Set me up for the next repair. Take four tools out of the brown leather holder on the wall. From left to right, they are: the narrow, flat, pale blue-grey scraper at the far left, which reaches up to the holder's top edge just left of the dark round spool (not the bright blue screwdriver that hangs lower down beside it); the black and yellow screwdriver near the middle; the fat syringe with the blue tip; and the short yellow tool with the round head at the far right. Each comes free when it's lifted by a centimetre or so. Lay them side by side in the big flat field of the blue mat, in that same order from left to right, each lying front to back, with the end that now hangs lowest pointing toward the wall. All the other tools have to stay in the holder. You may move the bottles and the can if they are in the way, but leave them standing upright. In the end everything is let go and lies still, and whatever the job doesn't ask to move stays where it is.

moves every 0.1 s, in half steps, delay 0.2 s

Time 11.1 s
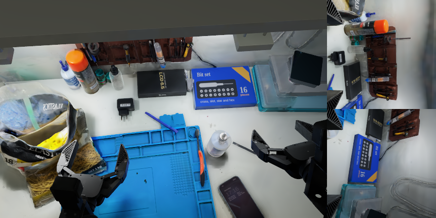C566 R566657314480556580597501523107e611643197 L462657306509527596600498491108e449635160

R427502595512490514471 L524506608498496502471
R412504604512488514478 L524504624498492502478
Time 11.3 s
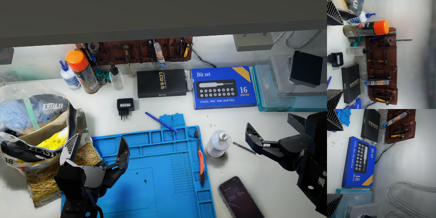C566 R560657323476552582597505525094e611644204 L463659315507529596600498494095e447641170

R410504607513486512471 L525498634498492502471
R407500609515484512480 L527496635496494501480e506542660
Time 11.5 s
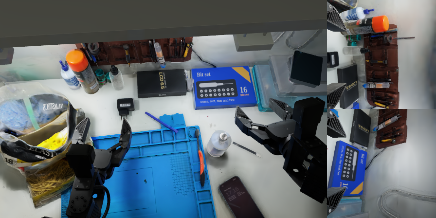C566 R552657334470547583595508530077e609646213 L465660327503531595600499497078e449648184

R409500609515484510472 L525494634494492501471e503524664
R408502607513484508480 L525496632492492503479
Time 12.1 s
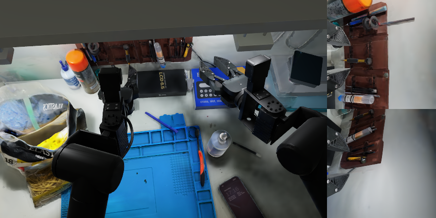C566 R528658362454532583589511545036e600647236 L471662360495539592600501505038e453651222

R484502516 L503498521
R495500505 L503498506
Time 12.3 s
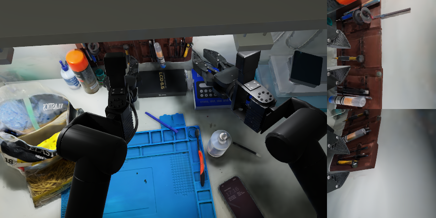C566 R525658367452530582588511547030e598646240 L472662365494541591600501506032e453650229

hold
hold
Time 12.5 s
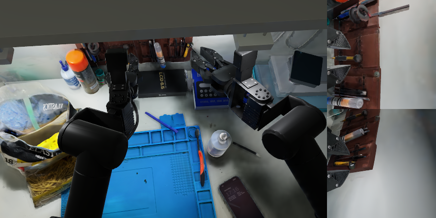C566 R525657367452530582587511547030e598646241 L472661366494540591600501506032e453650230

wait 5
R493506507 L500504512
R486512516 L501512522
R479514525 L502516531
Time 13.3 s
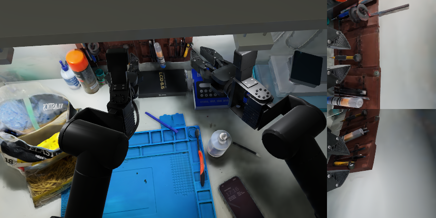C566 R524658368452530582587511547030e597646241 L472662366494540591600502506032e453649231

R478512531 L501520536e476482533
R480508530e492488533 L500516532e469480534
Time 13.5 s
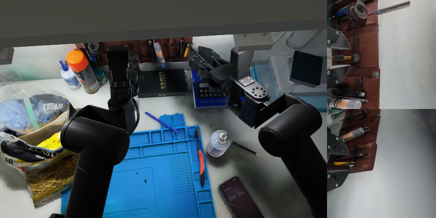C566 R522660370452530582587511547030e595646243 L472663369494540591600502506032e453649233

R485506526e498486532 L494512528
R496504516500500498470 L500506514500500502469
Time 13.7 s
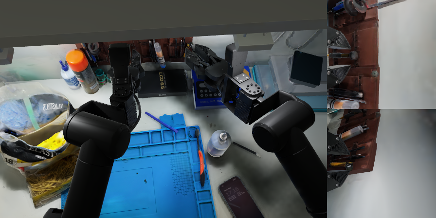C566 R520661373451530582587511547030e594645246 L472665373494540591600501506032e451647236

R499500504500500498470 L501502504500500500469
R500500500500500500480 L502500500500500500479e477492507
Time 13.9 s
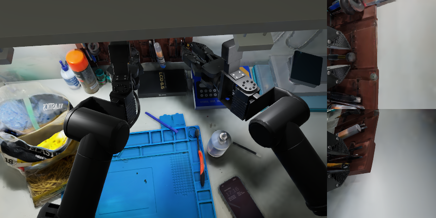C566 R519661375452530582587511547018e594644248 L472666375494540591600502506019e450646237

R500500500500500500484 L500500500498500500485e473490509
R500490500500500500484e515492510 L502490500500502502485
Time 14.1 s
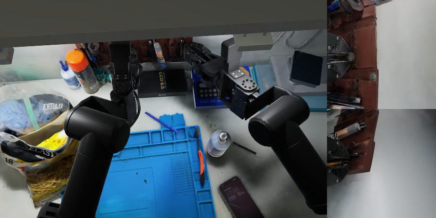C566 R519661375452530582587511547017e594644248 L472666375493540591600501507016e449646238

R502480500500500500484e519488512 L502480500500502500485
R503472494 L501472494
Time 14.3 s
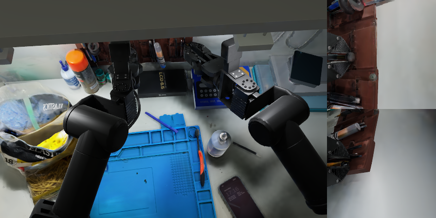C566 R519661375452530582588511547017e595643249 L472666375493541591600502506016e447645239

R504472488 L502468488
R506478483 L498478484e472494496
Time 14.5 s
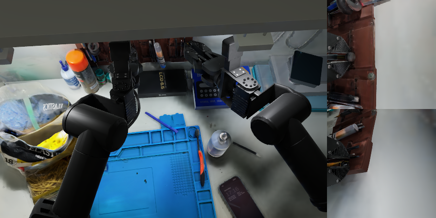C566 R519658374452530582587511548017e596643250 L473663374494541591600502505016e447645239

R509486481 L499490478e469494492
R506496489 L500496486
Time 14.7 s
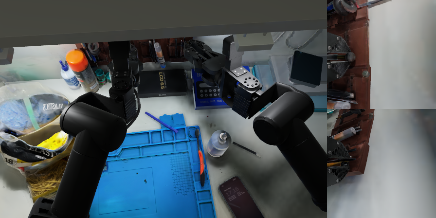C566 R519656372451530582587511548017e597643249 L472660372494541591600501506016e445645238

R504498497 L503500494
R504500501 L501504496
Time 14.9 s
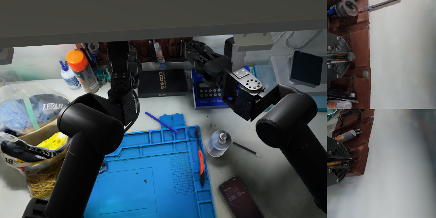C566 R519655371451530582587511548017e598643248 L473659372494540591600502506016e444644238

R506500501 L501504496
R506500501 L501504496
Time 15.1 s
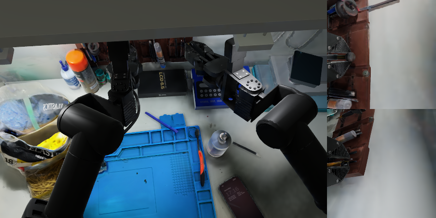C566 R519655371451530582587511548017e598643248 L473660372494540591600502506016e444644238

R504500501 L501504496
hold
hold
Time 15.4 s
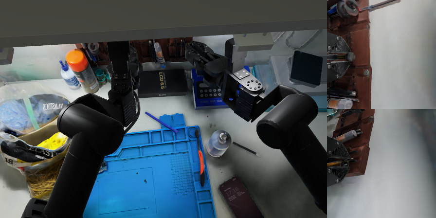C566 R520655371452530582587511548017e598643248 L473660371494541591600502506016e444644238

hold
hold
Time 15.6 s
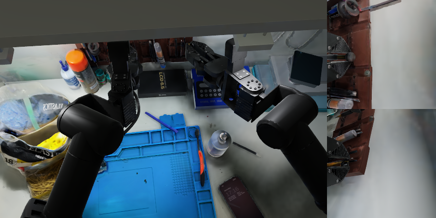C566 R520655371452530582587511547017e598643248 L473660371494541591600502506016e443644238

R502496488 L500496488
R503492476 L501492474
R501504460507492489490 L500504452498512512490
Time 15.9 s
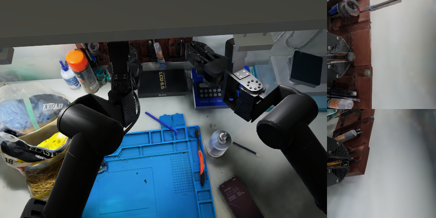C566 R520655370452530582587511547017e599643247 L473659370494540591600502506016e443645236

R499514447513484479490 L498514435497526526490
R491534432523470465490 L494532423499542542490
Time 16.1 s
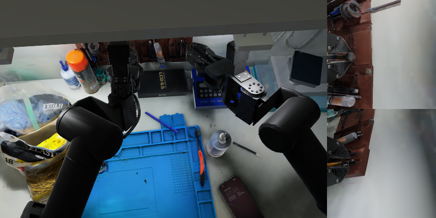C566 R521654366451529582586504550017e603643245 L473659364497541591600507500016e438644233

R485546428532460454490 L495540415499552552490
R485554426533458448490 L494550408499556556490
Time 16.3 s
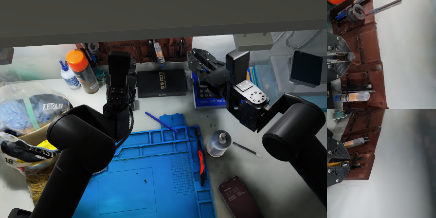C566 R520656361447528580582492557017e608641243 L473661359504540591598518488016e429641229

R483550425533458448490 L498546409499558556490
R481534429531458446490 L496546407499556558490
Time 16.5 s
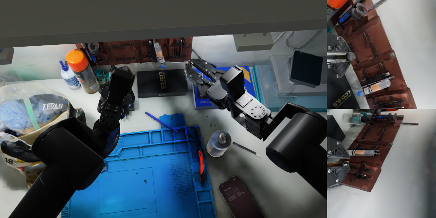C566 R519661354441529575569470566017e615638242 L472665350514542590587538469016e417633224

R481526429528458443490 L498542407501556559490
R480514433528458443490 L500538407501554557490
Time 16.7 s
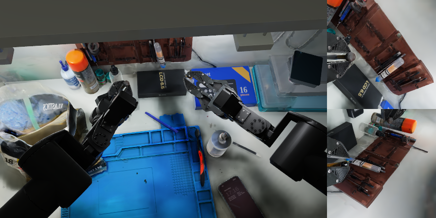C566 R517666345435534568545445571017e622632244 L471671338524547585563559449016e405622220

R482514433528458443490 L500540405501554557490
R483516429528458443490 L504536406501554559490
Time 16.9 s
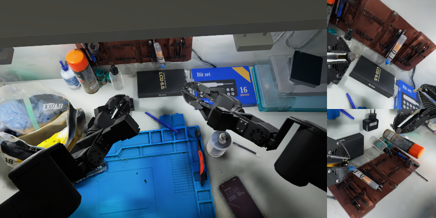C566 R515667340433540563527434570017e625628246 L471674331529551581545567441016e401615219

R483520427528458443490 L504536406499554558490
R484526421527456445490 L510534407499554556490
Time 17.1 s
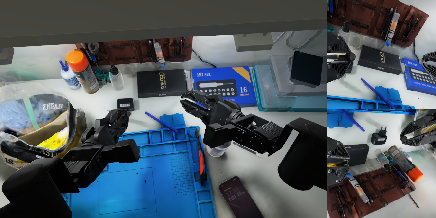C566 R514668333434548557501424565017e627624249 L471678321533557575516575436016e397608217

R484528417525458445490 L508534408499552556490
R484532405522458442490 L512534405499554556490
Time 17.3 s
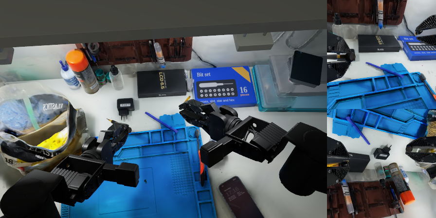C566 R512672323437558552469420552017e629620252 L472682309534567566479574436016e395603215

R477530396520458442490 L515532403497556554490
R474536388514458441490 L517532401495556552490
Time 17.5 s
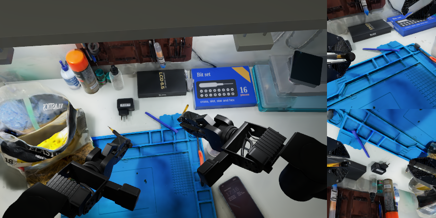C566 R512674316442565548451424542017e628619254 L473684302533572561458569441016e394601214

R473542382509458443490 L517530401497556552490
R472550386506460450490 L518530408496554546490
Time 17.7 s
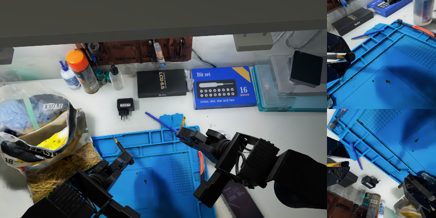C566 R510678305451575544429436530017e625619258 L475688291530579553434557451016e393600213

R474556390502462454490 L519528412493552539490
R480556409499470464490 L516524438494540529490
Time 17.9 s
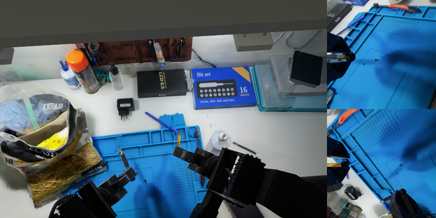C566 R507685290462584539412454514017e618621262 L477692279524587544413539470016e394600213

R481548429497476473490e448530509 L514524455497530520490
R490544450496484481490e464524501 L507530477498518512490
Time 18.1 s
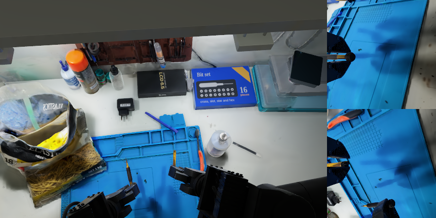C566 R505689283468588535407463507017e613623264 L478694273521589540407531479016e394602213

R492536465498490488490 L502540486497508506490
R499538480499494492490 L501538496e511528495
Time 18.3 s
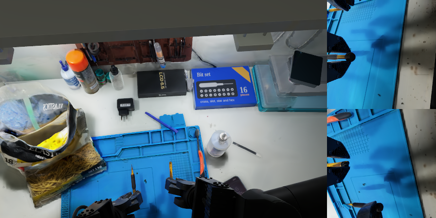C566 R504693278472590532405470502017e609626265 L479697270520590538405527486016e395604214

R498542486499494496490 L500534498e509526493
R501538492 L500518502
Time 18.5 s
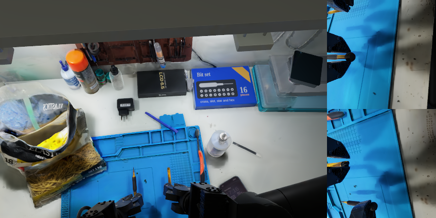C566 R504697276474591532404473499017e607627265 L479701269520591537404526488016e396606214

R501532496 L498506502
R500520498 L499500504502500500515
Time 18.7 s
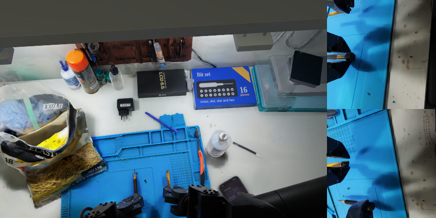C566 R504701275474591531404473498017e606628264 L479703269520591537404526487016e396607214

R502508498 L499500504502500502515
R500502498500500498514 L499500504502500500513
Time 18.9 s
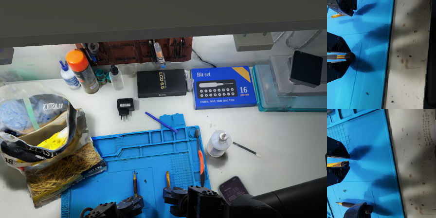C566 R504702275474592531404473498017e606628264 L479703269520591537404526488021e396608214

R500502498500500498513 L500500502500500500505
R500502498500500500511 L496502501
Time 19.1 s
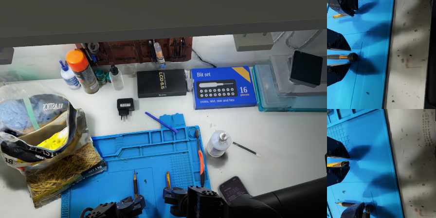C566 R504702275475592531403474498021e606628264 L480703269520591537404526488029e396608214

L498502504
L498500504
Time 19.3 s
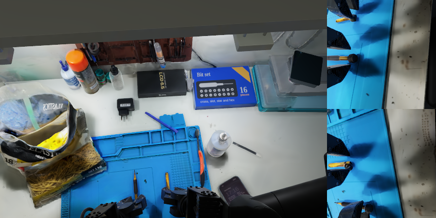C566 R504703275474592531404474498028e606628264 L480703269520591537404526488030e396608214

hold
hold
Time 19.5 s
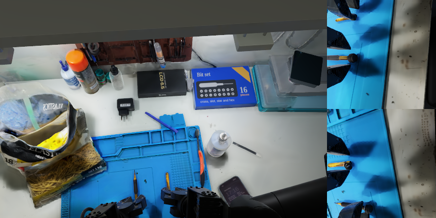C566 R504703275474592531404474498029e606628264 L480703269520591537404526488030e396608214

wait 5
R500488500 L500488500
R500476500 L500476500
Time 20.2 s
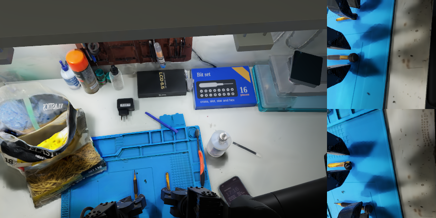C566 R504703275475592531404474498029e606628264 L479703270520591537404526488030e396608214

R497458508501502504500 L502460502502498496500
R496450516503504508500 L501450508503494494500
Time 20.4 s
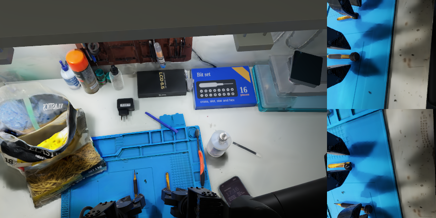C566 R504701274475592531403474498029e606628264 L479701270519591537404525487030e396606213

R499456542507516523500 L492448531504480486500
R499464566512524536500 L483448556505468476500
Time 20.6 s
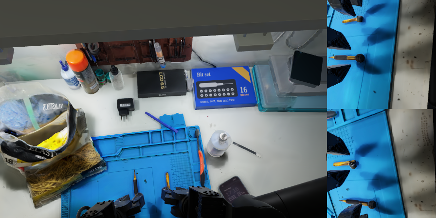C566 R504695277471590533405469501029e609627264 L478695272520590539406529483030e394603213

R508472582508532549500 L470446579508456467500
R506472592504536561500 L464442592509448461500
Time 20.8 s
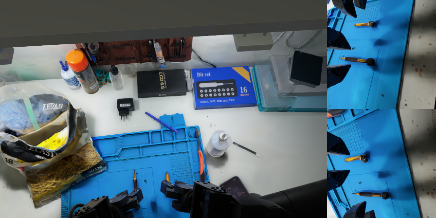C566 R503692282464585538409459506029e613626261 L477692276522588542410535475030e393600212

R514478597496538562500 L460442594508444457500
R512480594492538561500 L460442594508444453500
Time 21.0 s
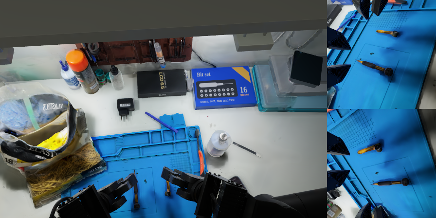C566 R503688292450574545423438516029e619626256 L473686286526583550423549459030e392596211

R510474594488540561500 L462444592506446450500
R507474588482538560500 L462444592506448450500
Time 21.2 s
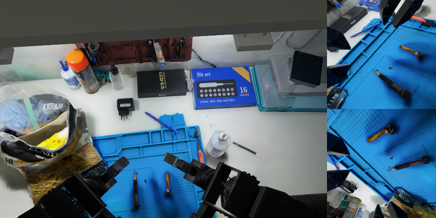C566 R503686304438560551448420530029e623627251 L468679298530575559449565444030e391593210

R503472589480538560500 L462442592508448451500
R499470587478540560500 L464442588507448448500
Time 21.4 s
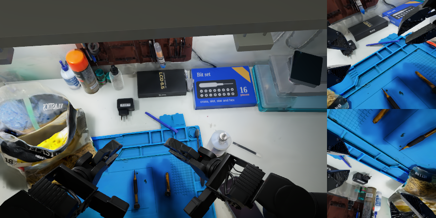C566 R504683312434549556472414542029e623628248 L464673308532568567475574437030e391591211

R495468584474540557500 L469444585507450446500
R495466584471540557500 L473442587509452447500
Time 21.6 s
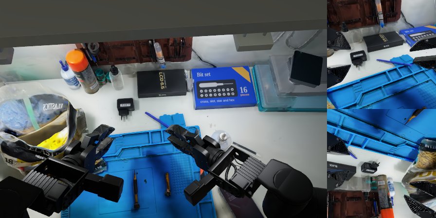C566 R503680321433540562497415552029e621632245 L461668316530560574503577436030e391591212

R493462588471544555500 L473446583507452446500
R492462590471546553500 L475446582507454444500
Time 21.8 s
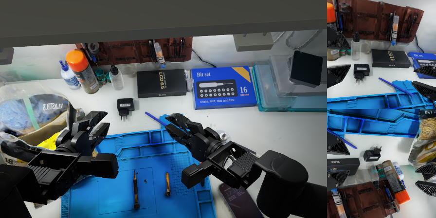C566 R503677329435534568522423560029e616636244 L457662325527553581530575441030e392593214

R488460591469546552500 L476448580507454444496e515550512
R492458594469548550500 L474452579507454442500e521562513
